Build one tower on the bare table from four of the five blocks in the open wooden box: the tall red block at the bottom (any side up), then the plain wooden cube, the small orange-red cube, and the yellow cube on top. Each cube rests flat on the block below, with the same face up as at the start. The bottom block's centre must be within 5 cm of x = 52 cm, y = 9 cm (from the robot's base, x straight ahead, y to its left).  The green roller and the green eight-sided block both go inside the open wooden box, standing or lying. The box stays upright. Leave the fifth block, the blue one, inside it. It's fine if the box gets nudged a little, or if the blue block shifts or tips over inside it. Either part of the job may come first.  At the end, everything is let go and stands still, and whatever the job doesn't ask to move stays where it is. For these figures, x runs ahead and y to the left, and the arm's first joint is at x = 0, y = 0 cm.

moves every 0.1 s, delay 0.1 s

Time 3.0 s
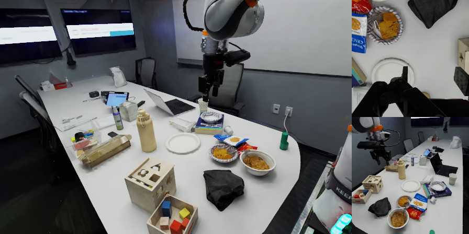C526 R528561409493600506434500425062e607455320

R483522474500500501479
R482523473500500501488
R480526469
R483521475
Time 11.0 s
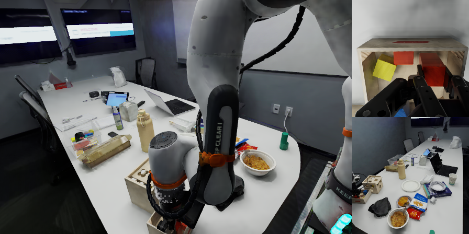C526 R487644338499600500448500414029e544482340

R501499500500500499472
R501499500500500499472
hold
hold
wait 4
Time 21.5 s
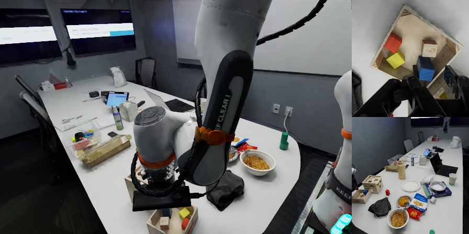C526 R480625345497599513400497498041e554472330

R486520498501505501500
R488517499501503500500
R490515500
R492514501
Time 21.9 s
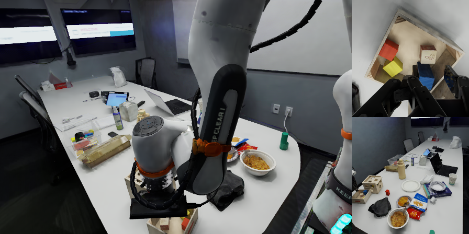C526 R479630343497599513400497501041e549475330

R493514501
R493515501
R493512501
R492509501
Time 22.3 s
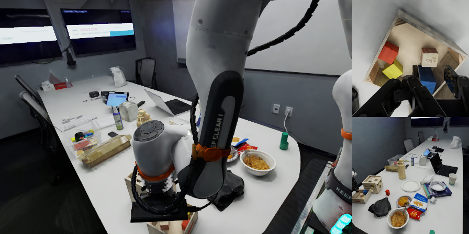C526 R479633343497599513400497501041e548476329

R491506501
R491505502
R492504502
R494505501
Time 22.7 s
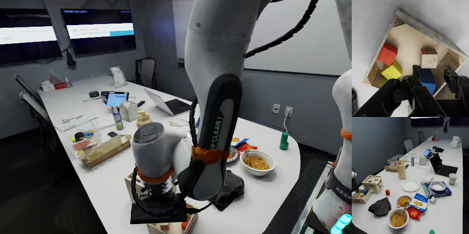C526 R478633343497599513400497502041e547477329

R496504501
R498503500
hold
hold
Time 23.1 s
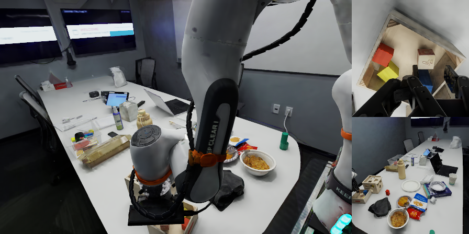C526 R477635344497599514400497502041e545479329

hold
R501498500
R501498500
R501498500
R501498500
R501498500
R501498500
R501498500
R501503501
R501509502
R501514503
R501518503
R499518502
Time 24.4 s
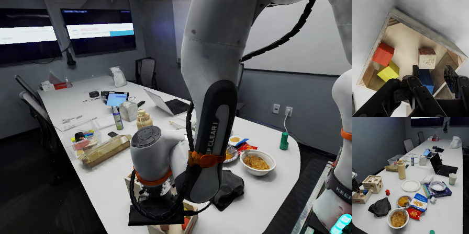C526 R477636344498599514400497502041e545479329

R498518501
R496517501
R496516501
R496516501
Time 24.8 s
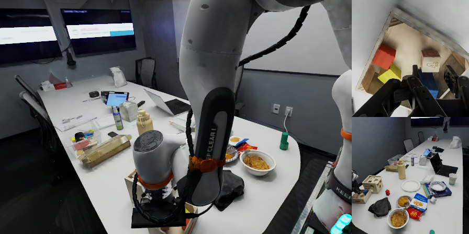C526 R478639345498599514400498502041e543481329

R496516501
R496514501
R496511500
R496509500
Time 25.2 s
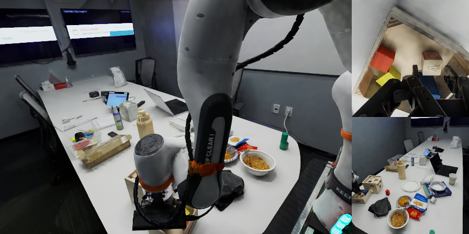C526 R478642345498599514400498502041e541483329

R496507500
R496506500
R497506500
R497505500
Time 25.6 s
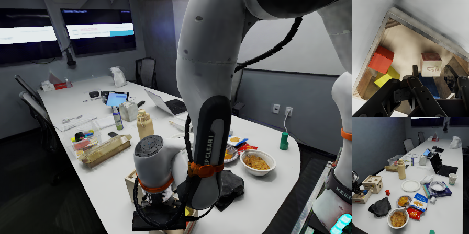C526 R477643345498599514400497502041e540484329

R498504500
R499503500
hold
hold
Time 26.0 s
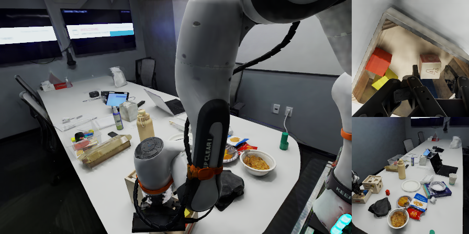C526 R477644345497599514400497502041e539485329

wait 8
R499501501
R497504501
R497506502
R497508502
R498510502
R499511501
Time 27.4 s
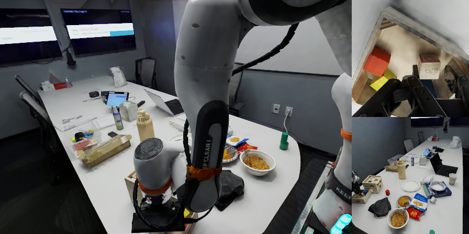C526 R477645346497599514400497502041e538486329

R499512501
R499512501
R499510501
R500507500
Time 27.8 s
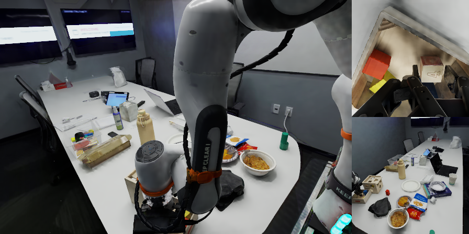C526 R477648346497599514400497502041e537488329

R500505500
R499503500
R499503500
R499503500
R499502500
R499502500
R499502500500500500460
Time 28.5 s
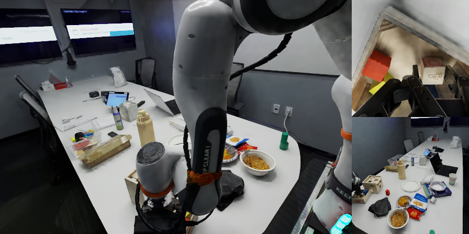C526 R477648346497599514400497502041e537488329

R499502500500500500460
R500501500500500500461
R500500500500500500471
R500500500500500500471
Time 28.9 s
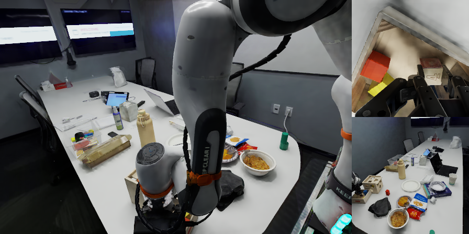C526 R477649346497599514400497502029e536489329

R500500500500500500471
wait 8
R504495499
R507489498
R508475498
R510462497
R512441498500498500490
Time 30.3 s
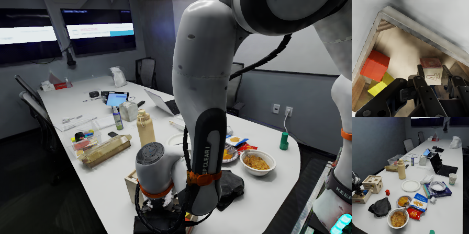C526 R476647346497599514400496502029e538487328

R516425498500495499490
R525415505500489498490
R526433505500490497490
R533434511499486496490
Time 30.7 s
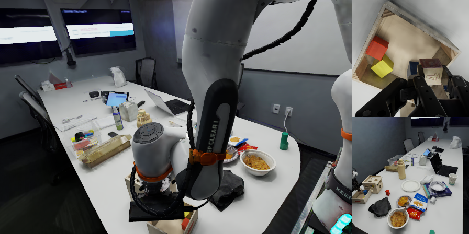C526 R475631346493599515400494498029e547477329

R541442524499483496490
R547445536499480496490
R548455543499481497490
R546465543499482497490
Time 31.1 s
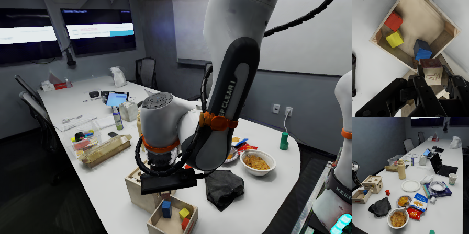C526 R482616355492599514402494483029e561467332

R543474539499483497490
R533483523499487497490
R527488523499487498490
R523491526499486498490
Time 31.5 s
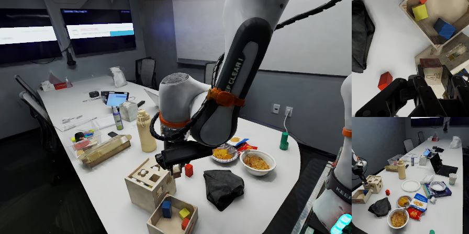C526 R491610369492599513405496468029e571463336

R523492535499485499490
R519492529499488499490
R518494531499488500490
R516497532499487500490
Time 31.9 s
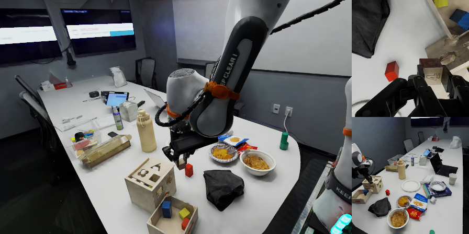C526 R496610378492599512409497459029e572462338

R516499537499485501490
R513499530499488500490
R510506532499487500490
R506512533499486500490
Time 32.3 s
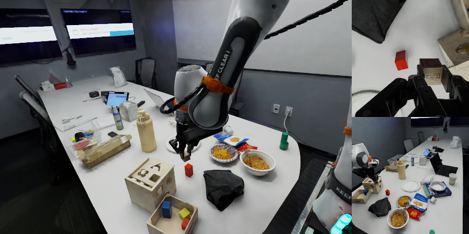C526 R501610390491599510414497449029e573463342

R504517538499485500490
R503516531499488500490
R500523529499488501490
R496527526499487501490
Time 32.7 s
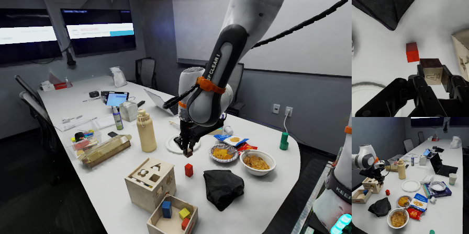C526 R503614399490599509419498441029e571466347

R495529524499487501490
R495530519499489501490
R495528514499491501490
R494525508499493501490
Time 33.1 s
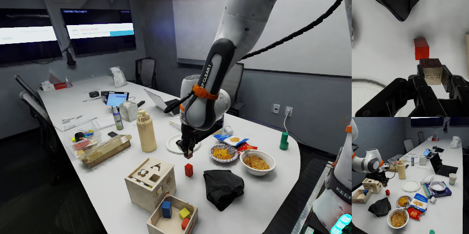C526 R504623406489599508426498433029e566471355

R494518505500494501490
R495514502500496501490
R497510501500497501490
R498508500500497501490
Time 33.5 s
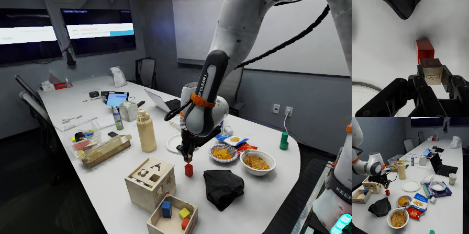C526 R503629407489599508427497431029e563475359

R499508500500497501490
R499505500500497501490
R499506500499497500490
R500506500499497500490
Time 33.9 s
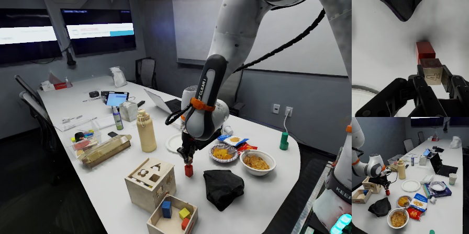C526 R503632407489599508427497431029e561477360

R499505500500497501490
R499503501500497501490
R499500501500497501490
R499499501500497501490
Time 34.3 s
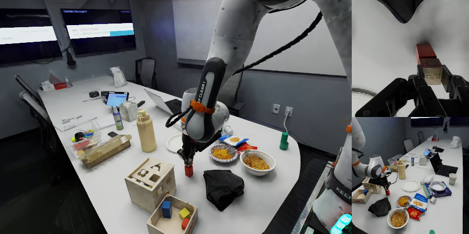C526 R503634406489599508427497431029e560478361

R499497501500497501490
R499497501500497501490
R499498501
R500498500
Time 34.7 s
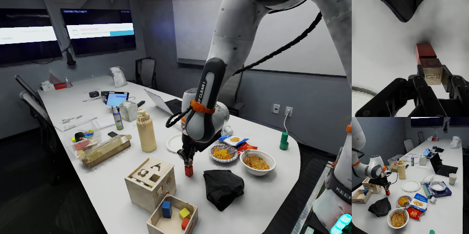C526 R503633407489599508429497430029e560478361

hold
hold
hold
hold
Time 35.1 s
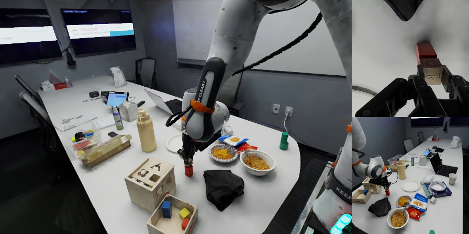C526 R503633407488599507429497429029e561478362

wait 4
R501501500
R501503500
R501506500
R500508500
R500508500
R500508500
R500507500
R500506501
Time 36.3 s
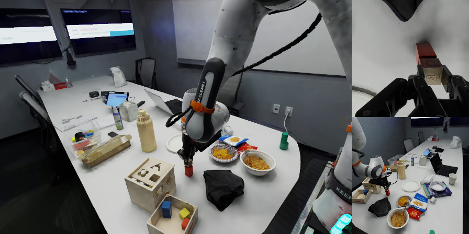C526 R503634407488599507429496429029e560478362

R500505501
R500503501
R499502502
R499500502
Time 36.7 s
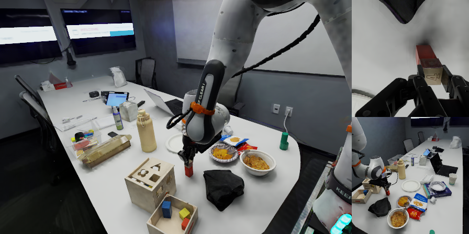C526 R503635406488599507429496429029e560479363

R499499502500500499520
R500499501500500499520
R501500500500500499520
R501500499500500499513
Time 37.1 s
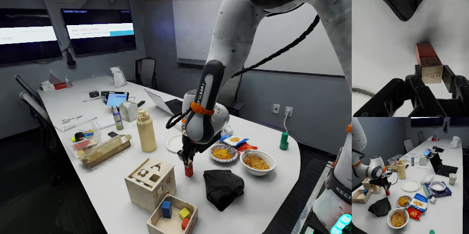C526 R503635407488599507429496429040e560479363

R501500498499500499505
hold
hold
hold
hold
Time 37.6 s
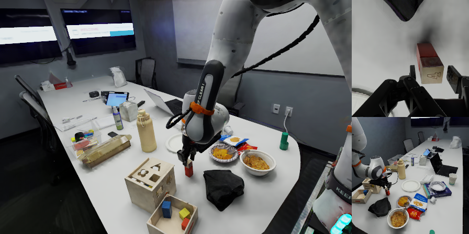C526 R503635407488599507429497429049e560479363

hold
hold
hold
hold
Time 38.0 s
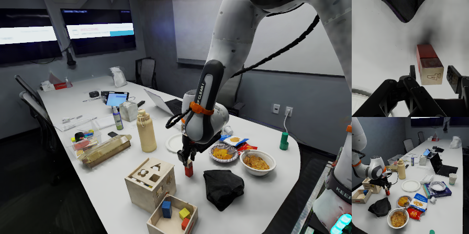C526 R503635407489599507429497429049e560479363

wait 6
R503493498
R506486496
R508479486500499500500
R511474477500498499500
R513476463499496498500
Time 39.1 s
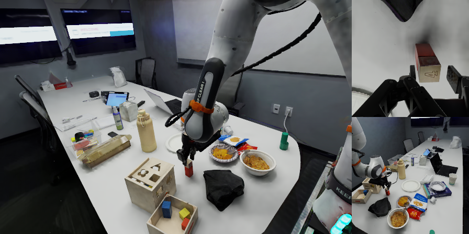C526 R503633405489599506430497429049e561477360

R513480453499495497500
R512485453499495497500
R510489451500496497500
R510492451500496497500
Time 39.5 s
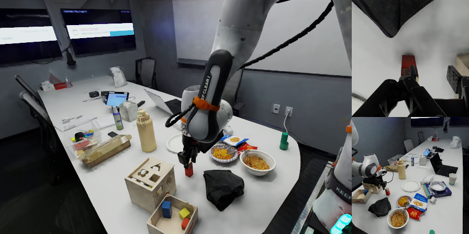C526 R504629394491599504434497425049e563473355

R510493453500496497500
R508494453500496498500
R506494454500496498500
R505494455501496498500
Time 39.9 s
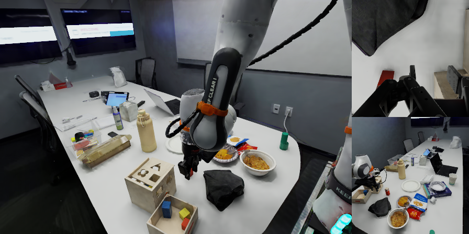C526 R504629377493600502438497422049e562470348

R502495454501495498500
R499496454501495497500
R498497455500495497500
R493498457500496497500
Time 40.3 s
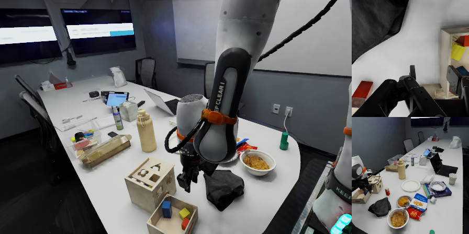C526 R502629362496600500443498418049e561469342

R490500460500496498500
R488500464501496498500
R490500475
R491503480501498499500
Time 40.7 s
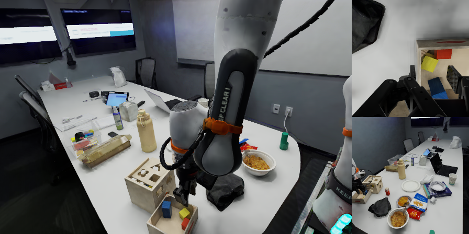C526 R499629350498600500447499415049e559469337

R492506485
R493508487501499499500
R493509488501499498500
R494509490
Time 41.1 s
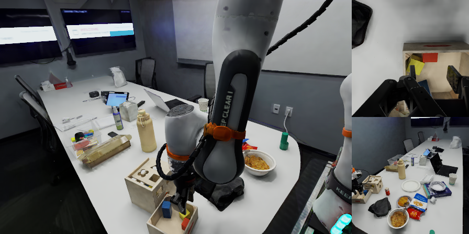C526 R497630345499600499448499415049e558469335

R495507494
R496508497
R498510498
R498511498
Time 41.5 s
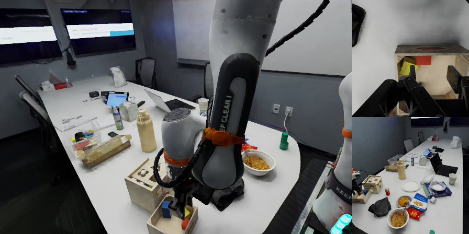C526 R497631343500600499448499414049e556470334

R498512497
R497511498
R496509500
R496507502
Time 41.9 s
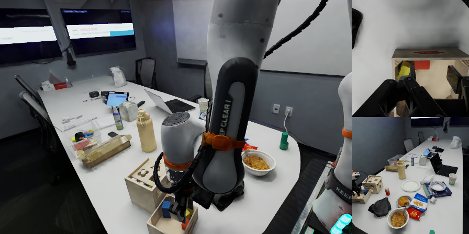C526 R497633341501600499448500414049e555471334

R496505503
R496504503
R496504503
R496504502
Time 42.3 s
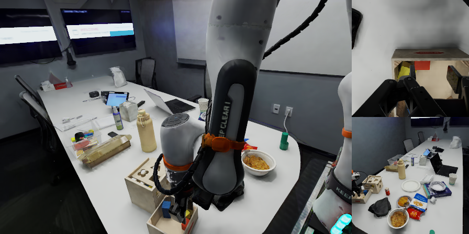C526 R497633342502600500448500414049e554472334

R497504501
R498503500
hold
hold
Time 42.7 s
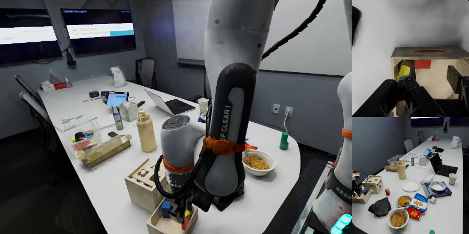C526 R496635342500600500448501415049e553473334

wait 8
R496503501
R491508501
R492515501
R495521501
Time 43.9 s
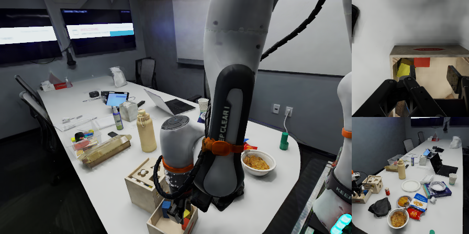C526 R495635342500600500448500415049e551474334

R498520500
R501519500
R502516499
R502514499
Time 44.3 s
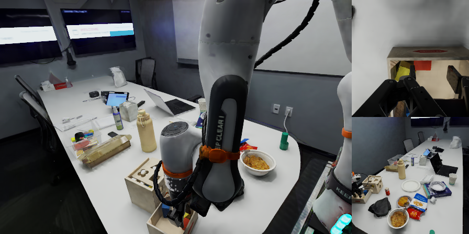C526 R495640342500600500448500415049e548477334

R501511499
R501511500
R501511500
R502512500
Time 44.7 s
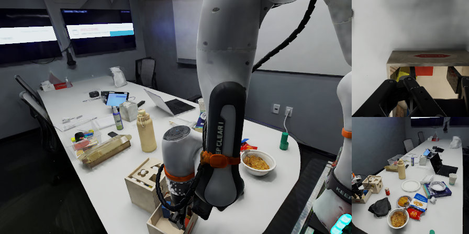C526 R496642342500600500448500414049e546479334

R501510499
R501508499
R500505499
R500504499
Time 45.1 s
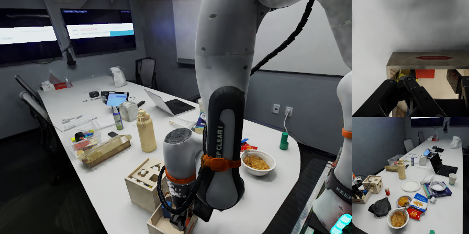C526 R496644342500600500448500414049e545480335

R500503500
R500503500
R500503500
R500503500
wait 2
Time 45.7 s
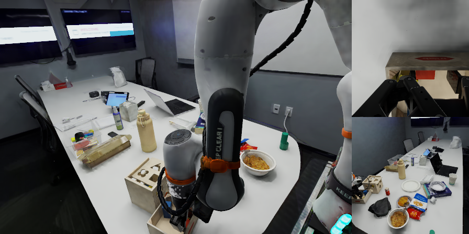C526 R496645342500600500448500415049e544480335

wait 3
R499501500
R499503499
R499504499
R499506499
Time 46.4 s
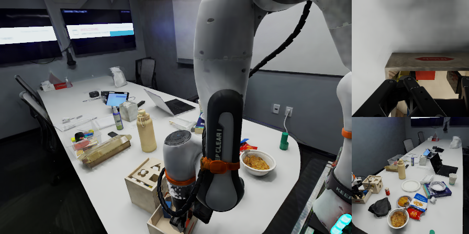C526 R496646342500600500448500415049e544481335

R500507500
R500508500
R500506500
R500504500
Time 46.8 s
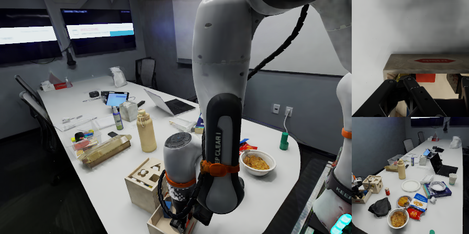C526 R496647341500600500448500415049e543482335

R500502500
hold
hold
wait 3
R500499500499500500460
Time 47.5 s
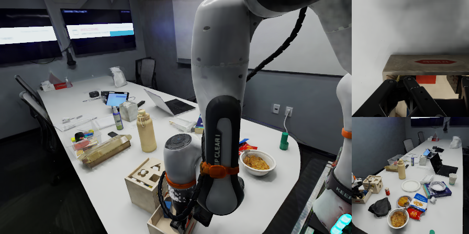C526 R496648341500600500448500414049e542483335

R500499500499500500460
R500500500499500500460
R500500500499500500463
R501500500499500500472
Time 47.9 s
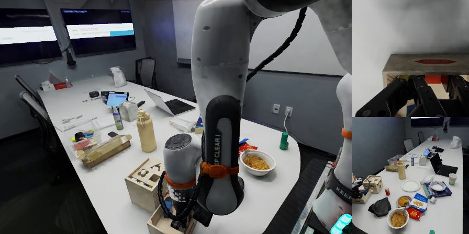C526 R496648342500600500448500415028e542483335

R501500500499500500472
R501500500500499500472
hold
hold
